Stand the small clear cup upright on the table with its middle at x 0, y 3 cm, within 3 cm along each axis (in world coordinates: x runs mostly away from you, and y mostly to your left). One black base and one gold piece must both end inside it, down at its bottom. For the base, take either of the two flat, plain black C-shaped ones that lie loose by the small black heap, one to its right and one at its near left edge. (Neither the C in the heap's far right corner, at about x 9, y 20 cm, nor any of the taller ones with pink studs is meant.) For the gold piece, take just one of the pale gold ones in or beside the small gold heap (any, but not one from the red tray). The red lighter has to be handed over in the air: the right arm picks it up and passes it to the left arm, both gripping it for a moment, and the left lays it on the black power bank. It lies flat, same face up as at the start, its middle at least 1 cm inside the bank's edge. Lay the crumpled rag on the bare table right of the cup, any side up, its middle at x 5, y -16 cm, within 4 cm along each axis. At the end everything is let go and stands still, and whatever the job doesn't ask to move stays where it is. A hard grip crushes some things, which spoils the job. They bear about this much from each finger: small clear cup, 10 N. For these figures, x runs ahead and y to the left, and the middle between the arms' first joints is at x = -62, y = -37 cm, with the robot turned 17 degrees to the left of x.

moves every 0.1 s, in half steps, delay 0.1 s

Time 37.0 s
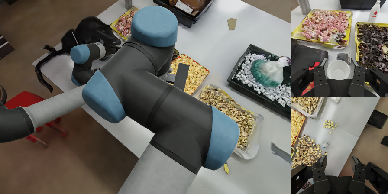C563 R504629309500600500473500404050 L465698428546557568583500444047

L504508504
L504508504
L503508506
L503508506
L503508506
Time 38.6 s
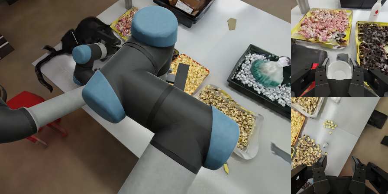C563 R504629309500600500473500404050 L466699429546557567583500443042

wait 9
L499482499
L500464497
L494438469
L489414442500502500500
L486398405500504500500
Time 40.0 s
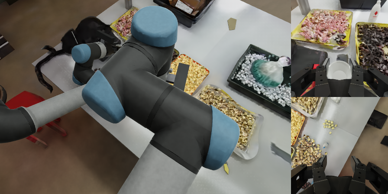C563 R504629309500600500473500404050 L466697428546558567583500443041

L483388377500506500500
L480384357501508499500
L484408384501506499500
L481408379501506499500
L481406373501506499500
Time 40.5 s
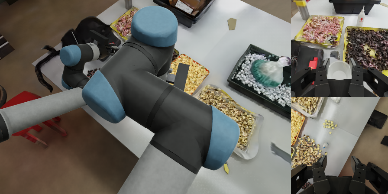C563 R504629309500600500473500404050 L463683412548558566581500441041

L480398360500506500500
L483416389
L483416386500506500500
L481416387501506499500
L484426401
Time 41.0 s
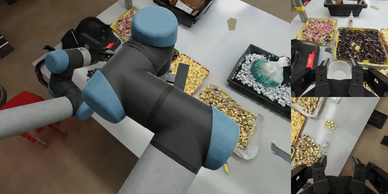C563 R504629309500600500473500404050 L461672396550558565579500439041

L488436415
L491450438
L494462455
L497472469
L500478480
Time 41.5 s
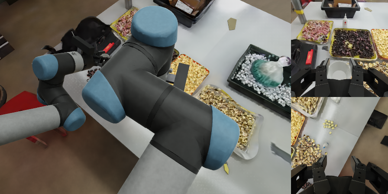C563 R504629309500600500473500404050 L458664383551558564578500438041

L501484487
L500486492
L500488494
L501490496
L501490496
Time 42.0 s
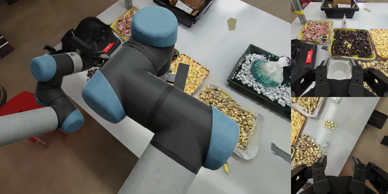C563 R504629309500600500473500404050 L458662381551558564578500438041

L501492499
L501496499
hold
hold
hold
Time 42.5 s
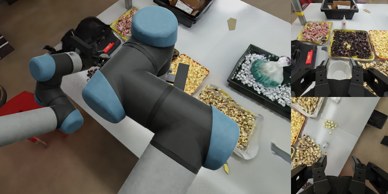C563 R504629309500600500473500404050 L458661381551557564578500437041

hold
L500516492500502500500
L504550465
L505596426499506501500
L501644384499508501500
L491678346499510501500
L476690321499510501500
L474650355499508501500
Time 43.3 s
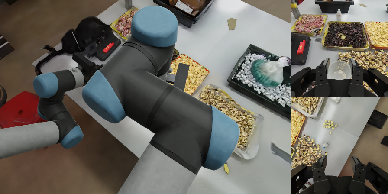C563 R504629309500600500473500404050 L459675369553557562576500435041

L464636356500508500500
L459614370500506500500
L463592392
L472566423
L480542452
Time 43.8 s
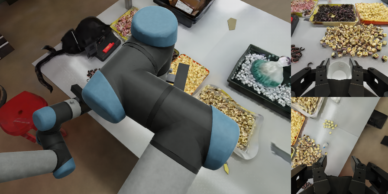C563 R504629309500600500473500404050 L454694347556557560574500432041

L488526475
L493516487
L497512494
L497510497
L499508499
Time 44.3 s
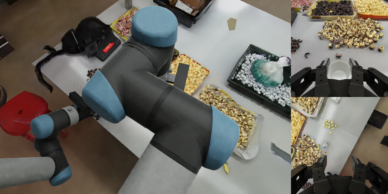C563 R504629309500600500473500404050 L452698343556557560573500432041

L499506499
hold
hold
hold
hold
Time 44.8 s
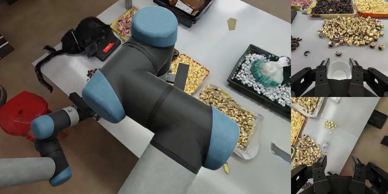C563 R504629309500600500473500404050 L452699343556557560573500432041

hold
L501498501500502500513
L501498501500502500513
L501498501500502500513
L500498503500500500513
hold
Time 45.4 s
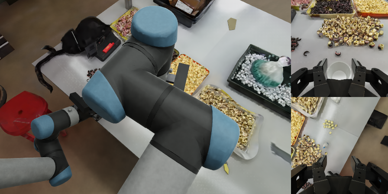C563 R504629309500600500473500404050 L452699343556557560573500431052

L500496503
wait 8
L500484500
L499466501
L499460504490500510500
L496462504482500519500
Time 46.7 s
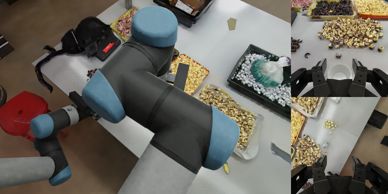C563 R504629309500600500473500404050 L452697343556557560573500432054

L493468507471500527500
L492470509462500536500
L492472511458500540500
L490474513454500542500
L489474511453500543500
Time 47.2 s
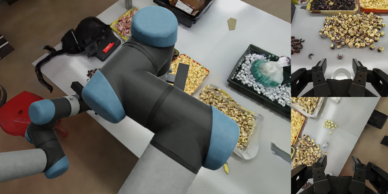C563 R504629309500600500473500404050 L452692345547573550573500432054

L489474511453500543500
L489472511453500543500
L489472511451500545500
L487470513451500545500
L487470513451500545500
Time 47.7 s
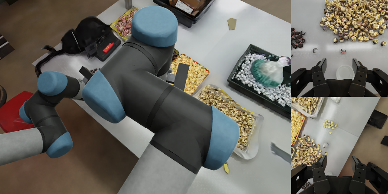C563 R504629309500600500473500404050 L451688347527591530573500432054

L489472511454500542500
L487476510455500540500
L490482507464502534500
L492488506471502527500
L494496503479502519500
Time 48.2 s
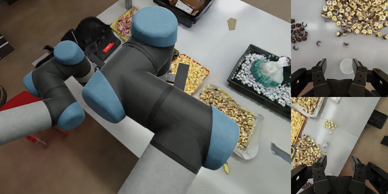C563 R504629309500600500473500404050 L449683349507599508573500432054

L496500501487500513500
L497504500492500509500
L499506501494500506500
L499508501
L499510501
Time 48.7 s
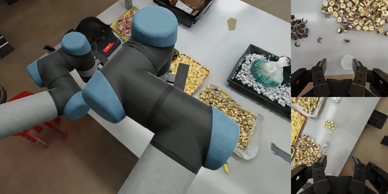C563 R504629309500600500473500404050 L449682349501600501573500432054

L500510500
L500508500
L500504500
hold
hold
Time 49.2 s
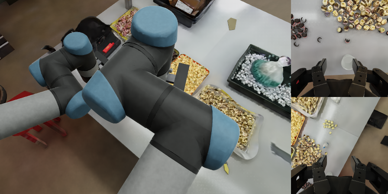C563 R504629309500600500473500404050 L449683349500600500573500432054

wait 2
L492528537
L472590606
L460622642
L462608625
L470580591
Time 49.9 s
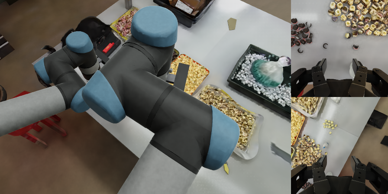C563 R504629309500600500473500404050 L446691358500600500573500432054

L482546553
L490524527
L496510513
L499506507
L500502503
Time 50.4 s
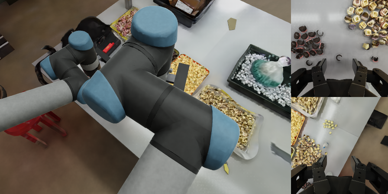C563 R504629309500600500473500404050 L443698367500600500573500432054

hold
hold
hold
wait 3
L500502497500500500478
L500508497500500500478
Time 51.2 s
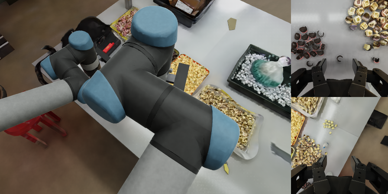C563 R504629309500600500473500404050 L443699368500600500573500432054

L500512497500500500478
L500514497
L500516497500500500490
L500518497
L500516497
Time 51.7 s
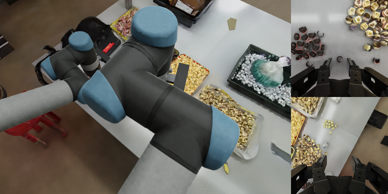C563 R504629309500600500473500404050 L443699368500600500573500432032

L500516497
L500516497
L500516497
L499516496
L499516496
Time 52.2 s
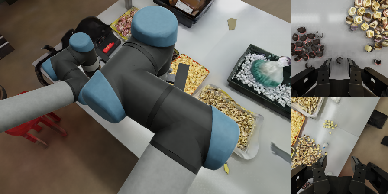C563 R504629309500600500473500404050 L444701368500600500573500432032

L499516496
L499516496
L499516496
L499516496
L499516496
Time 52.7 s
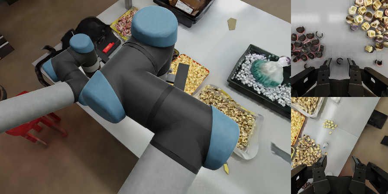C563 R504629309500600500473500404050 L443702368500600500573500432032

L499516496
L500516497
L500514497
L500512497
L500510497
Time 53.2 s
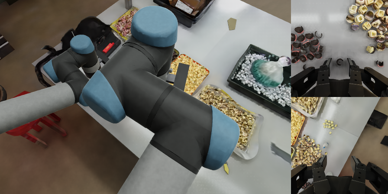C563 R504629309500600500473500404050 L443703368500600500573500432032

L500508497
L500506497
L500504497
hold
hold
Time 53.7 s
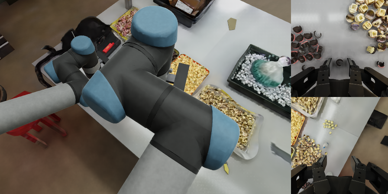C563 R504629309500600500473500404050 L443704367500600500573500432032

hold
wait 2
L500498500500500500469
L500498500500500500469
L500498500500500500469
hold
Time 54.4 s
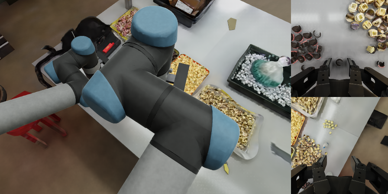C563 R504629309500600500473500404050 L443705367500600500573500432025

L500498500500500500481
L500498500500500500486
L500498500500500500486
L500498500500500500486
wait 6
L501482499
L501466496
L507446470
L513430446
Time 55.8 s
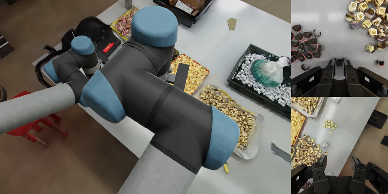C563 R504629309500600500473500404050 L443703367499600500573500432014

L519420421
L521418404
L519430412
L515444425
L511460446
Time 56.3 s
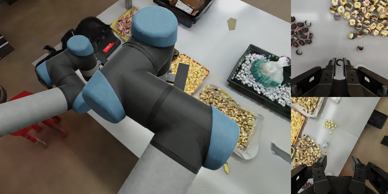C563 R504629309500600500473500404050 L446693356500600500573500432014

L505472463
L504482476
L503488486
L501492493
L501494496
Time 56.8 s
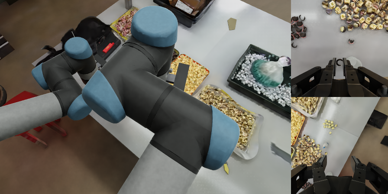C563 R504629309500600500473500404050 L447689350500600500573500432014

L500494497
L501496499
hold
hold
hold
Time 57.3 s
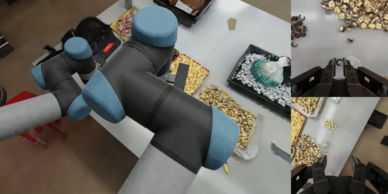C563 R504629309500600500473500404050 L447688350500600500573500432014

L504516482
L511542446
L512556428
L510548435
L506534453
L504520473
L501510487
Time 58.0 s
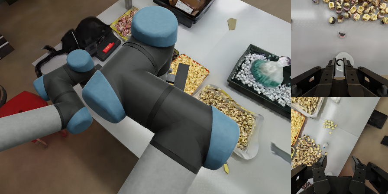C563 R504629309500600500473500404050 L448694342500600500573500432014

L500506494
hold
hold
hold
hold
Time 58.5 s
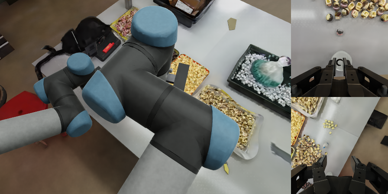C563 R504629309500600500473500404050 L448696340500600500573500432014

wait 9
L500500500500500500516
L500500500500500500516
L500500500500500500516
L500500500500500500516
L499482501500500500512
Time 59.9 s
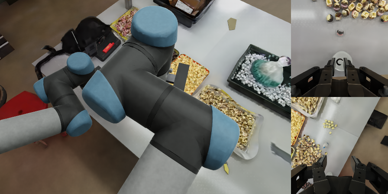C563 R504629309500600500473500404050 L448695340500600500573500432024

L496462504
L472438526
L450420546
L422406572
L402396589
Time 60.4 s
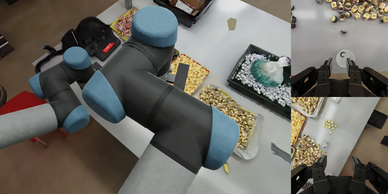C563 R504629309500600500473500404050 L446689343500600500573500432030

L390392599
L412414579
L408414580
L404412585
L394402595
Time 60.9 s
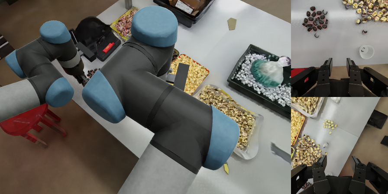C563 R504629309500600500473500404050 L431676356500600500573500432030

L390398599
L390398599
L408414580
L426432565
L448454545
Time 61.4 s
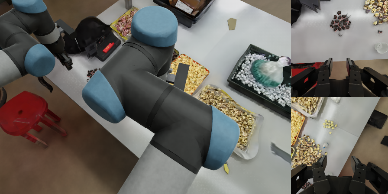C563 R504629309500600500473500404050 L416661370500600500573500432030

L465472530
L479484519
L486492512
L493498507
L497502503
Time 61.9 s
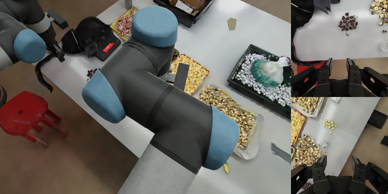C563 R504629309500600500473500404050 L411656375500600500573500432030

L499504501
L500506500
L500506500
L500506500
L500504500
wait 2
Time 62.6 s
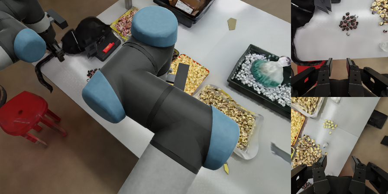C563 R504629309500600500473500404050 L410656375500600500573500432030

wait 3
R541532501500510500500
R639612498500530500500
R760718479500556500500
R742704478500552500500
R691664476500542500500
R735714444500552500500
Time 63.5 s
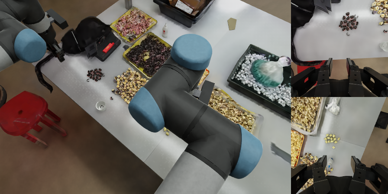C563 R526647308500600500457500410050 L410657375500600500573500432030

R680668452500540500500
R727720422500552500500
R673672434499540501500
R660664430499538501500
R608614449499526501500
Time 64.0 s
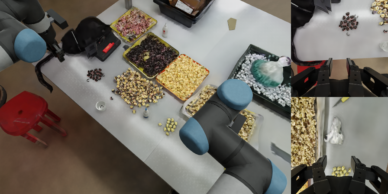C563 R556674300500600500438500422050 L410657375500600500573500432030

R570576465500518500500
R539544480500510500500
R521524490
R510514493
R506510494
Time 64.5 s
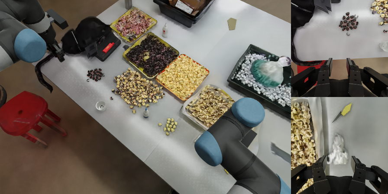C563 R566685295500600500431500428050 L410657375500600500573500432030

R504506496
R501504499
hold
hold
hold
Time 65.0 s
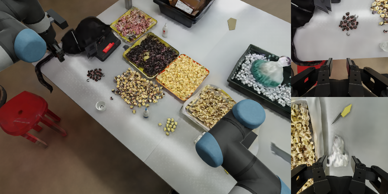C563 R567686295500600500431500428050 L410657375500600500573500432030

hold
R499496501
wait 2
R510534490500508500500
R526602467500524500500
R533636454500532500500
R529624459500528500500
R519590469500520500500
R511554480500512500500
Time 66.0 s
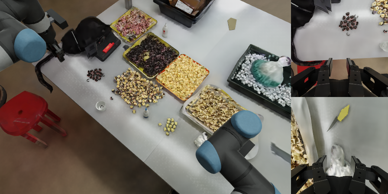C563 R570698291500600500424500435050 L410657375500600500573500432030

R504530487500506500500
R503516491
R501510493
R501506496
hold
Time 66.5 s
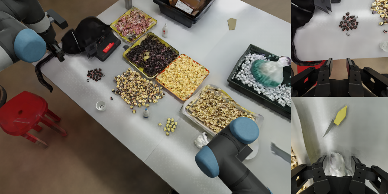C563 R571703289500600500421500438050 L410656375500600500573500432030

hold
hold
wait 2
R499498501500500500460
R499498501500500500460
R500498503500500500460
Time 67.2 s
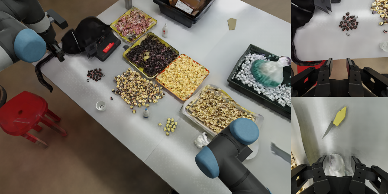C563 R571704289500600500421500439050 L410656375500600500573500432030

hold
R500498503500500500460
R500500500500500500471
R499502501500500500470
R497502500500500500470
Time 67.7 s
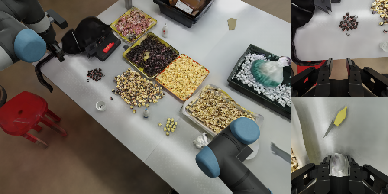C563 R571703289500600500421500439029 L410656375500600500573500432030

hold
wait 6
R500498500
R500480500
R497464500
R472442503
